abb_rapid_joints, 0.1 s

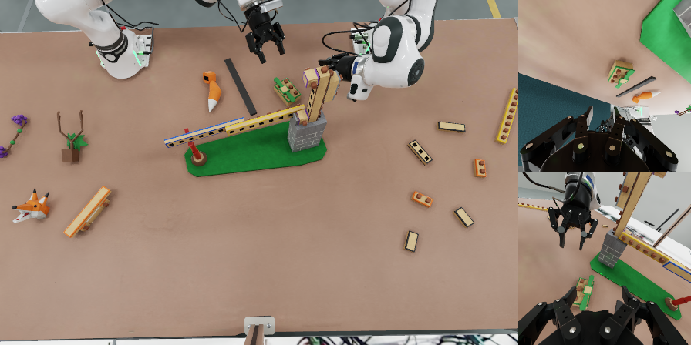R joints 34 23 60 -128 -94 118 107, 134 79 181, 71 37 -60, 63 -72 30, 90. L joints 15 -18 -44 -159 -64 103 -32, 171 226 176, -54 -59 -60, 74 -68 0, 47. Camera 867 30 1046, -34 -1 -94, 2 100 -2
T_ROB_R: MoveAbsJ [33.8,22.8,60.5,-127.6,-93.6,117.6,107.1], vmax, fine, tool0;
T_ROB_R: g_MoveTo 89.7;
T_ROB_L: MoveAbsJ [15.2,-18.5,-44.4,-158.5,-63.7,102.7,-31.5], vmax, fine, tool0;
T_ROB_L: g_MoveTo 46.7;

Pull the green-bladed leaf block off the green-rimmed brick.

T_ROB_R: MoveAbsJ [37.0,29.8,58.2,-125.8,-96.2,118.1,117.4], vmax, fine, tool0;
T_ROB_R: g_MoveTo 89.8;
T_ROB_L: MoveAbsJ [11.4,-24.0,-49.1,-157.9,-61.7,106.8,-37.1], vmax, fine, tool0;
T_ROB_L: g_MoveTo 46.6;
